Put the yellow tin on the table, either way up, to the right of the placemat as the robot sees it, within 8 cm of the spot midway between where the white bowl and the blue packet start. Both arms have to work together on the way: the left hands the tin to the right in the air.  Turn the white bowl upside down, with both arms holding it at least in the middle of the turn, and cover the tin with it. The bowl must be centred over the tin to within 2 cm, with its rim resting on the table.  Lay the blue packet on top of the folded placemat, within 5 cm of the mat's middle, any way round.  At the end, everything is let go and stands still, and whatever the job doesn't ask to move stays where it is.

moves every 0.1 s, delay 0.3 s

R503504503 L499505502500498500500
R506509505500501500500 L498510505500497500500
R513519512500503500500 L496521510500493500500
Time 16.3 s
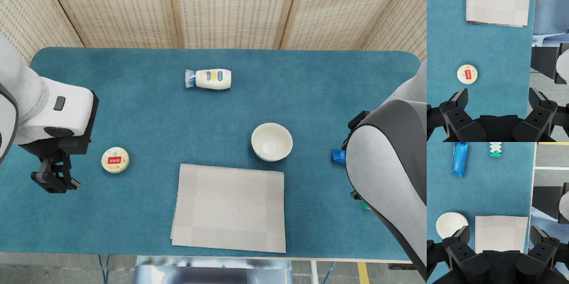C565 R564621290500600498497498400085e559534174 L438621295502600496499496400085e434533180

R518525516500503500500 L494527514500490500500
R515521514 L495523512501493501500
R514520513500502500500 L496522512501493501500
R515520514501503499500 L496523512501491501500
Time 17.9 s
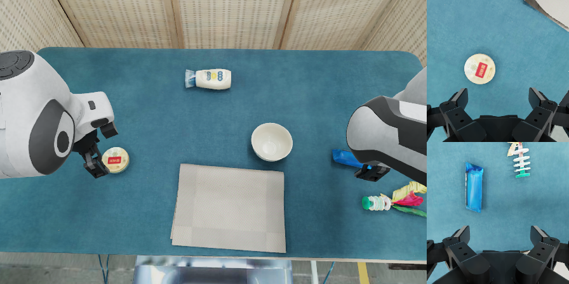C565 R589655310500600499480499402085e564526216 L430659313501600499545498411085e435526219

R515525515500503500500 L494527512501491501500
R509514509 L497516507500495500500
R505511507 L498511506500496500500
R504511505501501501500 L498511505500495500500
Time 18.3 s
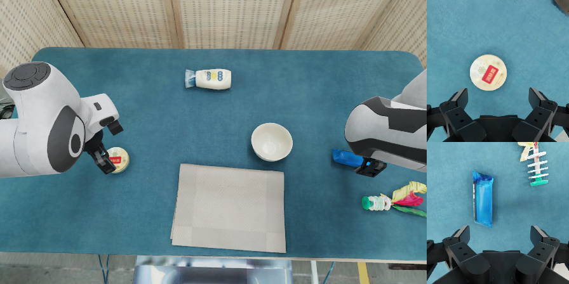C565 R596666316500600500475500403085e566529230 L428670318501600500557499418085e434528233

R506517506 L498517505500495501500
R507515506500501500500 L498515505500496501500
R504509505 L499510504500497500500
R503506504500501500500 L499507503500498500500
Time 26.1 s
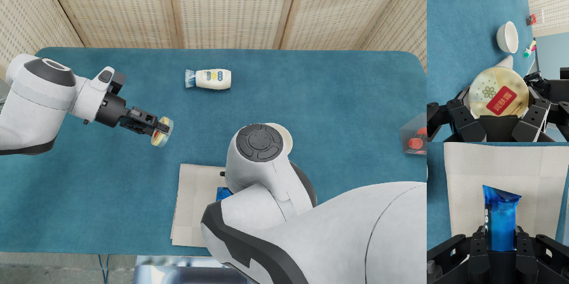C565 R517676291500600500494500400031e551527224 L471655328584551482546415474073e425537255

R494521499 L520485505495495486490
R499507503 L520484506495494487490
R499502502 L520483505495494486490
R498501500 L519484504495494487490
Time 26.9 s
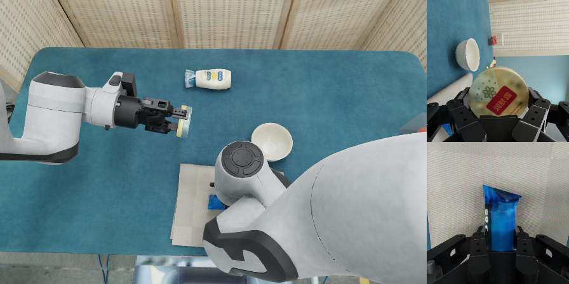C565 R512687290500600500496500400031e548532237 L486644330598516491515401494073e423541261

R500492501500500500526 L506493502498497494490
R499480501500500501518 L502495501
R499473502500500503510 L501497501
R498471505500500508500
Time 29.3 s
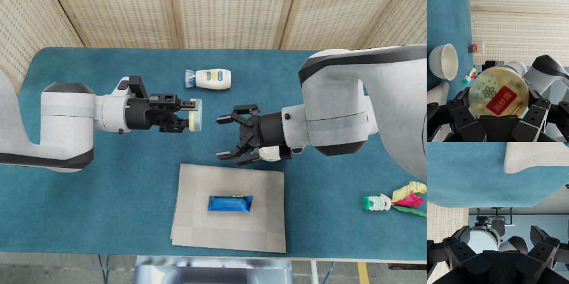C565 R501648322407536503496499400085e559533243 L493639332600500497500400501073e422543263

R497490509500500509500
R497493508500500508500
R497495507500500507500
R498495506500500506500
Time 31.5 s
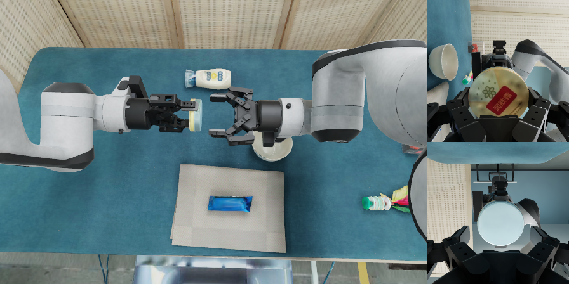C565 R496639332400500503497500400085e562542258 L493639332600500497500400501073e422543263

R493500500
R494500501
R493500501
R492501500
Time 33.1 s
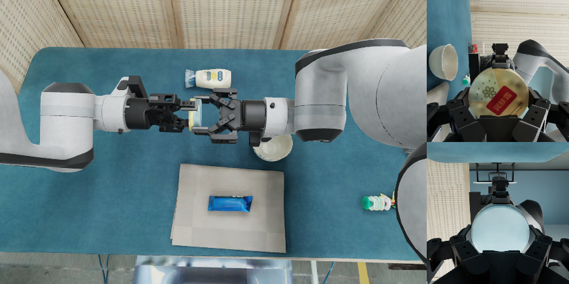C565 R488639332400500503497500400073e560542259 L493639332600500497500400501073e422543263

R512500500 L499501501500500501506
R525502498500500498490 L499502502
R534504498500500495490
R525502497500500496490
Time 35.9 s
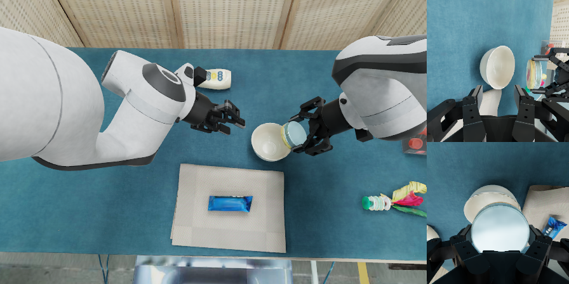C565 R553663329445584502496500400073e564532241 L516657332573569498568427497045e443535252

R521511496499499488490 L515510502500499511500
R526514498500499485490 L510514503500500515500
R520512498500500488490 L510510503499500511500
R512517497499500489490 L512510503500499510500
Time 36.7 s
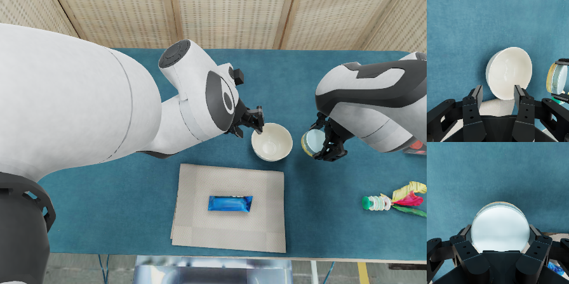C565 R571672327477597501496500400073e563533242 L525665333547588498588453497045e452538255

R504512499499499493490 L501508502500500506500
R502512500500499494490 L504507501500500505500
R502509499500500496490 L503505501500500504500
R503507499500500496490 L501505501500500504500
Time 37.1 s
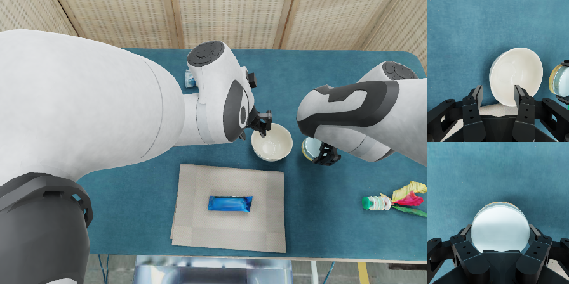C565 R573680327490599500496500400073e561535247 L528669333536593499593464497045e456540256

R503507499500500496490 L500505502500499503500
R502507499500500496490 L501505501500499504500
R501508498499500496490 L502505501500500504500
R502505499 L502503501
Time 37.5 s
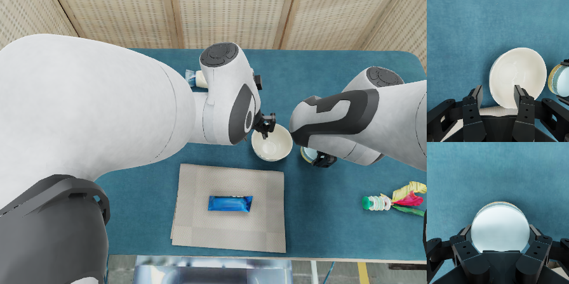C565 R574683327496600500496500400073e559537250 L529670333531595499595469497045e459541257

L501502502
L499501502
L499501501
hold
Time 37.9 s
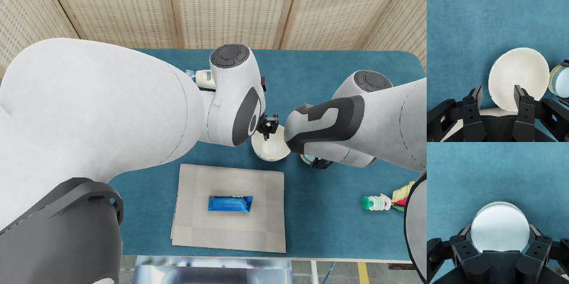C565 R574686327500600500496500400073e558538252 L530672333527596499596473497045e460542257

hold
R500503499 L497507501500500500487
R500506499 L494512500500500500487
R500510500 L496518501500500500490
R500511501 L500517501
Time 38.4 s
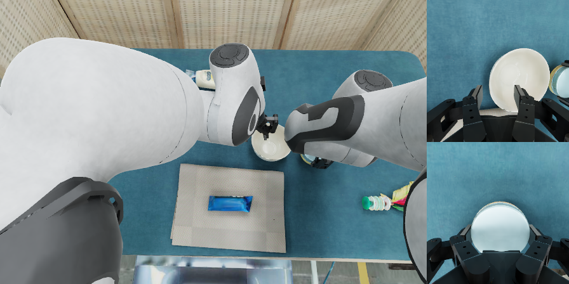C565 R574686327500600500496500400073e558538252 L530672333527596499596473497043e461543257

R500509501 L504514501
R500506501 L503510501
R499504501 L501507501
R499504502 L502506501
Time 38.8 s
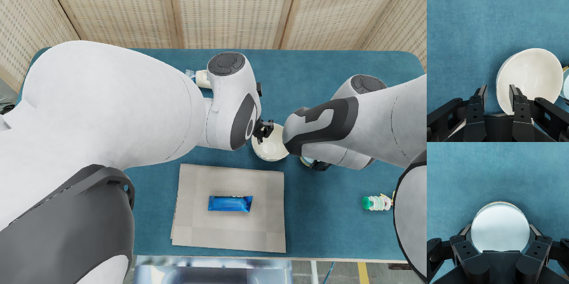C565 R574689326501600499496499400073e557539254 L529678333527596499596473497032e462545260

R499505502 L503507501
R500505501 L503508501
R500505501 L503508501
R500505500 L502506501
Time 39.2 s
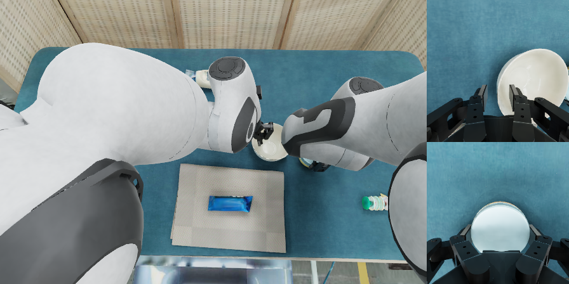C565 R574691327501600499496499400073e557540256 L529681333527596499596473497032e463546261

R499505500 L502503501500500499468
R499505500 L501501500500500499468
R499504500500500500514 L500500500500500500472
R499504500500500500512 L500501501500500500482
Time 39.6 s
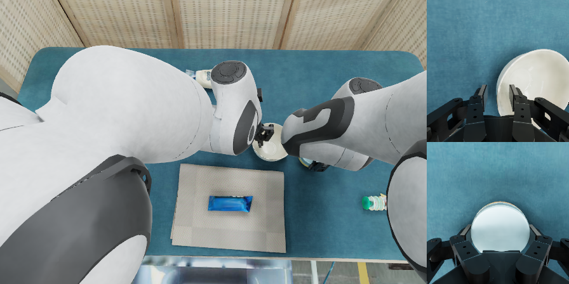C565 R574691327500600500496500400073e558541256 L530683333527596499596473497030e463548263

R499504500500500500512 L500501501500500500491
R500503500501500500506 L500501500500500500495
L500501500500500500495
L500501500500500500495
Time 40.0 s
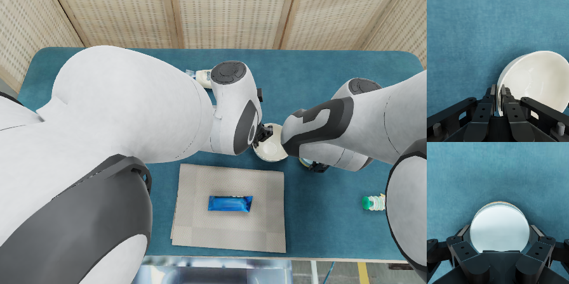C565 R574692327500600499496500400082e557541257 L530683333527596499596473497005e463548263

hold
hold
hold
hold
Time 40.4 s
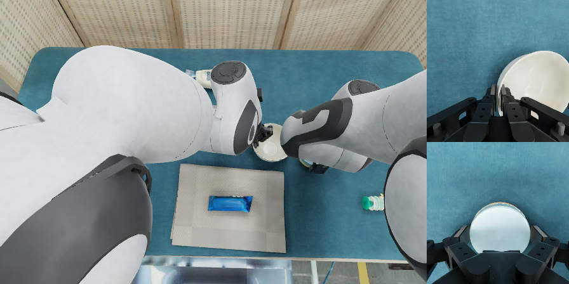C565 R574692327500600500496500400085e558541257 L530684333527596499596473497005e463548263

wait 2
R500494500 L500496500
R500487500 L500491500
R498474500499500504500 L499480500500500498495
R497467499499500507500 L497471500500500495495
R494465500499500513500 L494471498500500490495
R492469499500500517500 L492477497500500487495
R490473500500499519500 L492481497500500486495
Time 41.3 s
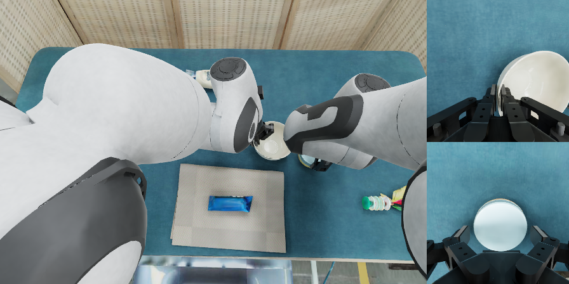C565 R574686327497600500496500400085e559538252 L531679333529596499596471497005e462546261

R490472501500499520500 L493480498500500485495
R489472501500500520500 L493479498500500484495
R490471502500500520500 L492479498500500484495
R490472501500500519500 L493480498500500484495
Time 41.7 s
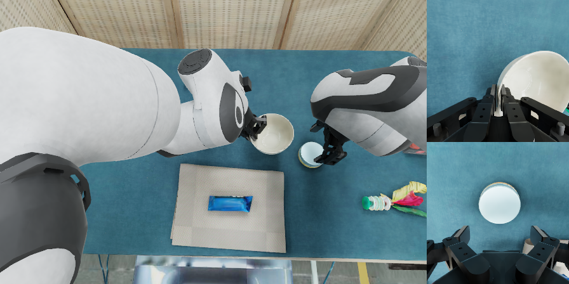C565 R570673327473596501496500400085e564533243 L528671333545589499589455497005e453541259

R490472501500500520500 L494479497500501484495
R488473501500500520500 L493480497500501484495
R487475500500499520500 L492479498500500485495
R482478502500499519478 L493479498501500485495
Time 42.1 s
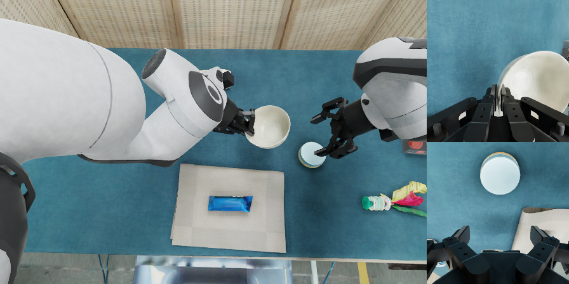C565 R566661328447585502496500400085e567532240 L525663333564577498577436498005e446539257

R480480503500500519478 L493479497501500485495
R479480502499500519481 L492480497500500484495
R479480501499500519490 L492480498500500484495
R479480502500499519500 L492479499501500485495
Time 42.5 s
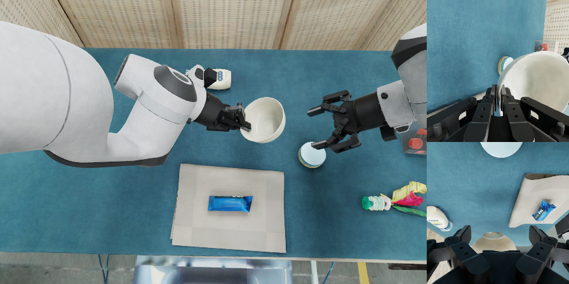C565 R559650328425566503496500400077e570533241 L522656332579561497561421498005e440537256

R478480502500500519500 L492480498501500485495
R479480502500500520500 L492479498500500485495
R479480502500500520500 L491480498500500484495
R480480502500499519500 L492481499500500485495
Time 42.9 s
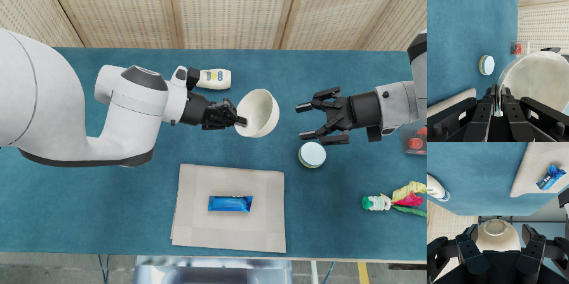C565 R550642329410543503496500400063e572535245 L519648332591542497542409499005e436537256

R479480502500499519500 L492481499501500484495
R479479502499500519500 L492480499501500485495
R479481501499500519500 L492480498500500485495
R481482501500500518500 L492482498500500486495
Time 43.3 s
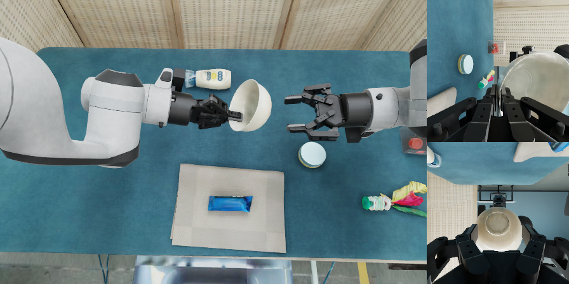C565 R541633330401515504496500400063e574538250 L516641331598522497522402500005e431538257

R482482501500499517500 L493482499500500486495
R488488501500499511500 L494488500501500490495
R493493500500499507500 L496491500501500494495
R498497500 L499495500
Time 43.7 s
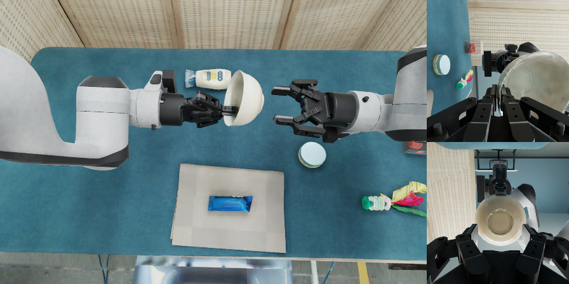C565 R532624331401488504496500400063e576541255 L512633331600501497501400501005e427540260

L500496500
L500497500
L500497500
L500497500
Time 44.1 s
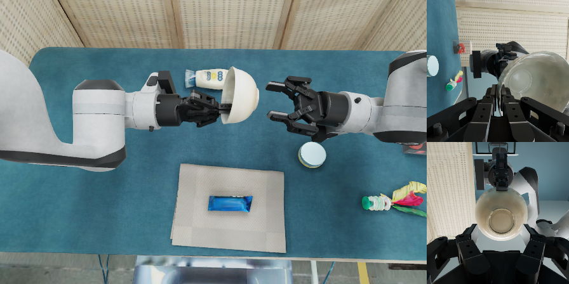C565 R530622331402479503496500400063e576543257 L511631331600493497493400501005e425541262

L500497500
L500497500
L500498500
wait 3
R494497500
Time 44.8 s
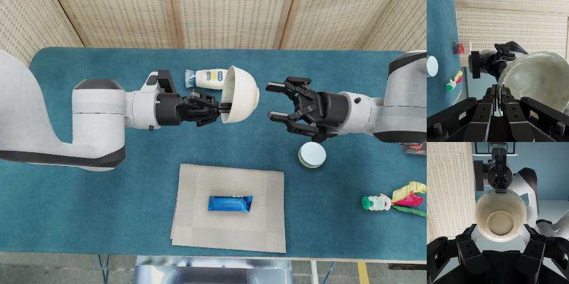C565 R530622331402479503497500400063e576543257 L511630331600493497493400500005e425541262

R489495500
R486494500
R492497500
R495498500
R495498501
R491498500
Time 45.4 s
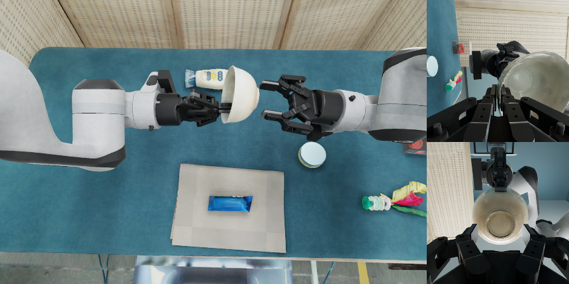C565 R526620331402479502498500400063e575542256 L511630331600493497493400500005e425541262

R491498500
R492498500
R494498501
R496499501
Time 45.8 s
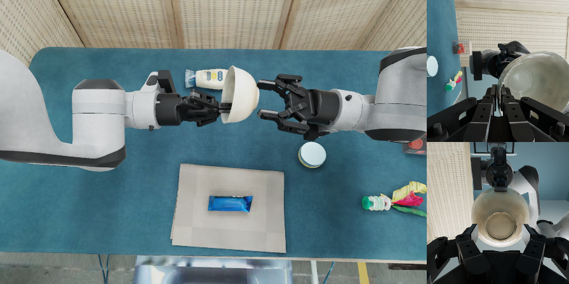C565 R524620331402479502498500400063e574542256 L511630331600493497493400500005e425541262

hold
R500499500499501500460
R500499500499501500460
R500499500500501500460
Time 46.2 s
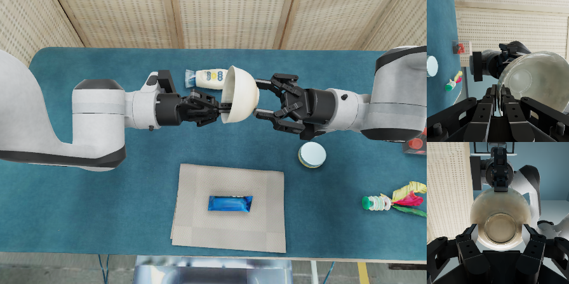C565 R522619331402479502498500400063e573541255 L511630331600493497493400500005e425541261

R499500500501500499460 L501500498
R498500500501500500460 L501501498
R498500501501500500460 L501501498
R498500501500500500460 L501501498
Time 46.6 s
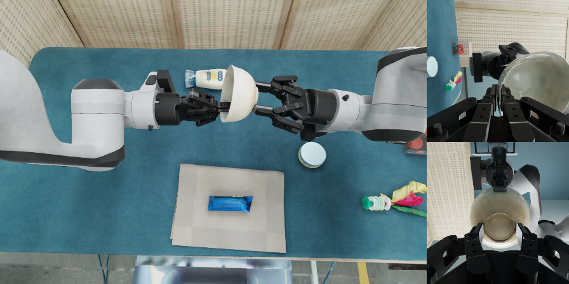C565 R522619331402479503497499400046e573541255 L511630331600493497493400500005e425541261

R498500501 L501501499
R498500501 L501501499
R498500501 L501501499
R498500501 L501501499
R498500501 L501501499
R498495501500500495490 L503498499500501495495
R498491501500500490490 L505495499500501490495
R498485500501501482490 L509491499500501483495
R498482500501501480490 L510489498500500481495
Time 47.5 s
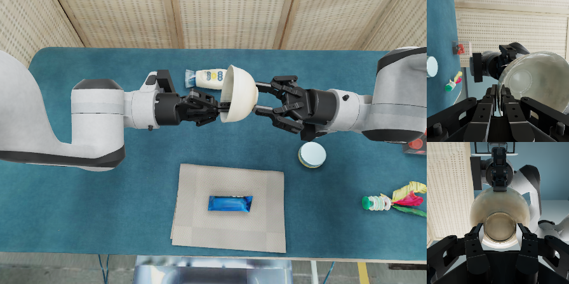C565 R522619331402479503497499400046e573540253 L511630331600492497492400500005e425542262

R498482500500501480490 L511488498500500480495
R498483502500500480490 L511488499500500481495
R498487502500501484490 L510491500501500484495
R499489502501501486490 L509492500501500487495
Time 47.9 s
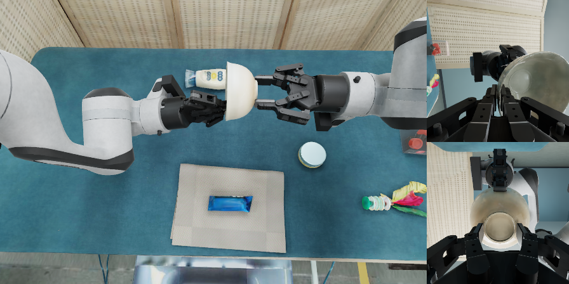C565 R522613330400503503497500400046e568533241 L514626331595469497469405502005e421549270

R499494502500501492490 L506495499500501492540
R499496502500500495490 L505497499500500495540
R502498501500500497490 L499502500500500499540
R506497500500500497490 L491505503500499500540
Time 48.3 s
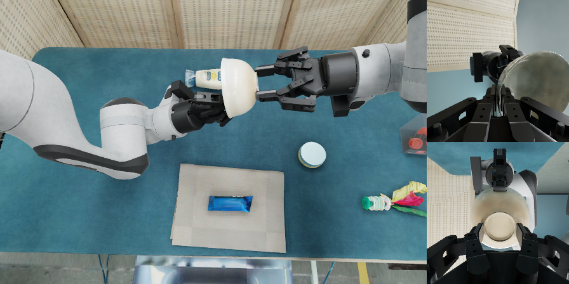C565 R522607331403525503497500400046e564528229 L517622331586449498449414502007e418557277

R514496499500500493490 L481509503500499500534
R519496498500500489490 L476510503500500499525
R522507498500500485490 L475508502500500499516
R520519497500500483490 L477504503500500500507
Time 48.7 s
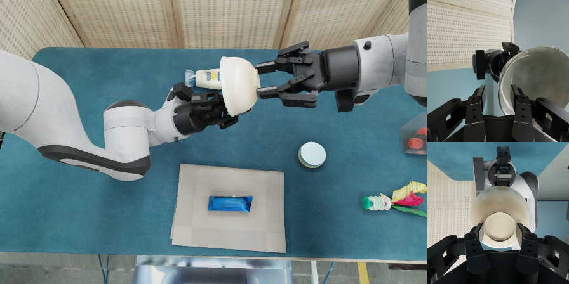C565 R523606331405531503496500400046e563528227 L516622330585448497448415502039e418559278

R519531498499500481490 L481501502
R519532498500500481490 L482499502
R512518497500500488490 L488499501
R512519497500500488490 L492500501
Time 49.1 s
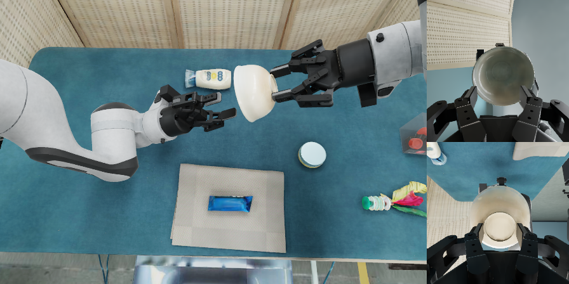C565 R531611331414551503496500400046e563527223 L508625331585447497447415503060e414561278

R517526497500500484490 L495501501
R513521498500500487490 L495500502
R511520497499500488490 L495500502
R518525498499500484490 L497500502
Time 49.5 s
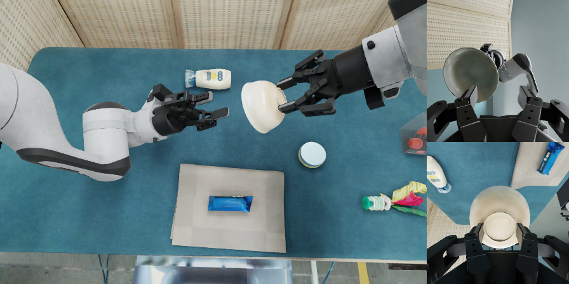C565 R537621330427568503496500400046e562527222 L504625331585447497447415503060e413560277

R514521498500500487490 L497501501
R511521497500500489490 L497501501
R518525499500500485490 L497501502
R514521498500500487490 L497500502
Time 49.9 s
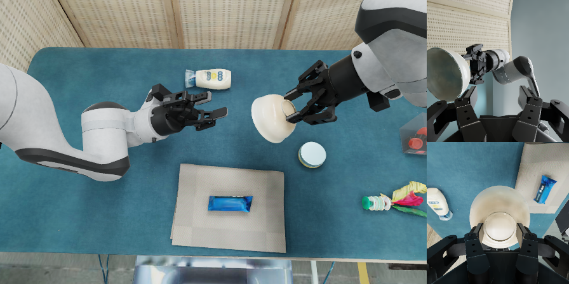C565 R543630330442581502497500400046e561527222 L503624331585447497447415503060e413560277

R511522498500500488490 L498500502
R518524499500500484490 L498500502
R515521498499500487490 L498500502
R511521498499500488490 L498500502
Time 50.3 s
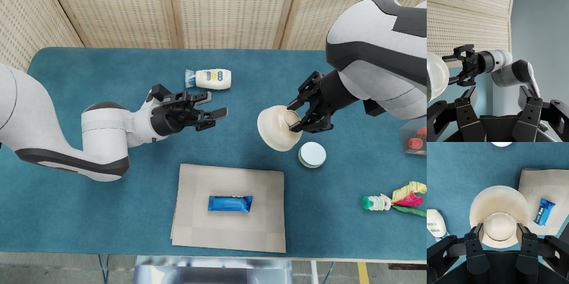C565 R547639329457590502497500400046e560527223 L503625331585447497447415503060e413560277

R516518499500500487490 L498500502
R516521498500501487490 L498500502
R510518498500501490490 L498501501
R511513500500500491490
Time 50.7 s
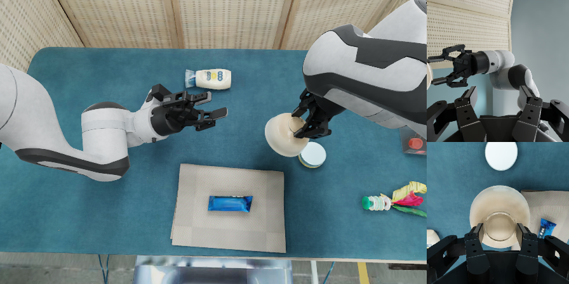C565 R553647329474597501497500400046e560527226 L503624331585447497447415503060e413560277

R510511499500500492490
R507511499500500494490
R507508499500500495490
R505506499500500495490
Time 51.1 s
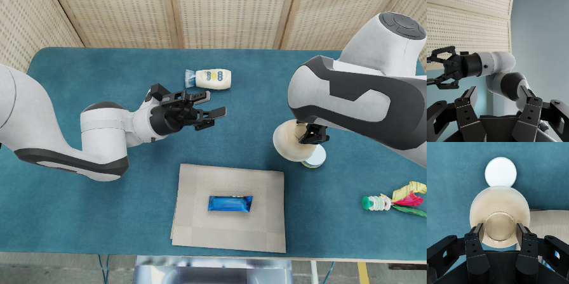C565 R557654328489599500496500400046e560528228 L503625331585447497447415502060e413560277

R505506499500500496490
R505507499500500496490
R506507499500500496490
R506505500500500496490
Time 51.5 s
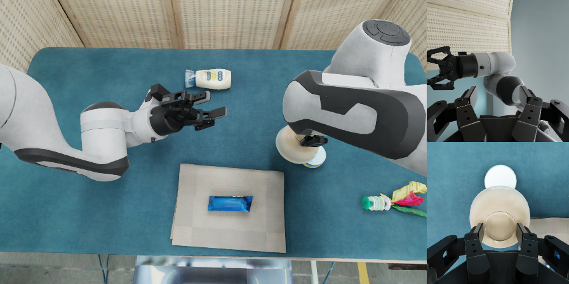C565 R559657328495600500496500400046e560528230 L503625331585447497447415503060e413560277

R503502499
R502501499
hold
R502500499
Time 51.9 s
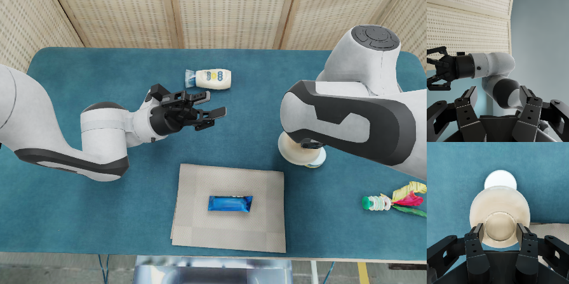C565 R560659328500600500496500400046e560529232 L503625331585447497447415503060e413560277

R502500499
R502500499
R502500499
R502500499
R502500499
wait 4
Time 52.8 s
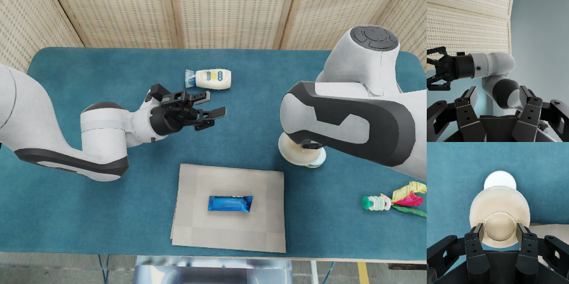C565 R561660328500600500496500400046e560529232 L503625331585447497447415503060e413560277

R504502500
R509503500
R520508501
R527512501
R527519501
R520521501
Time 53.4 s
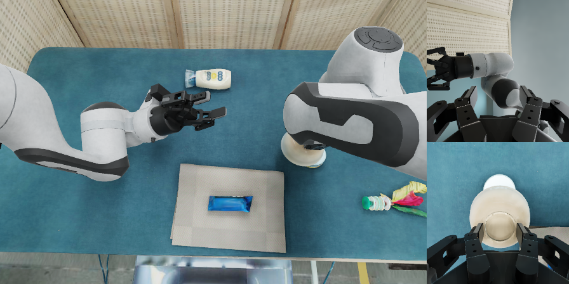C565 R563660327500600500496500400046e561529232 L503625331585447497447415503060e413560277

R508515502
R503513502
R501513501
R501517501
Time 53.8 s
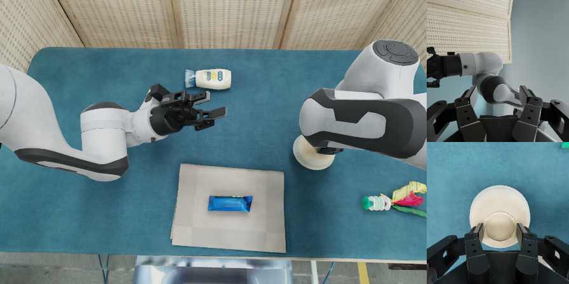C565 R573667327500600500496500400046e564530237 L503625331585447497447415503060e413560277

R501515501
R500509502
R500507501
R500508501
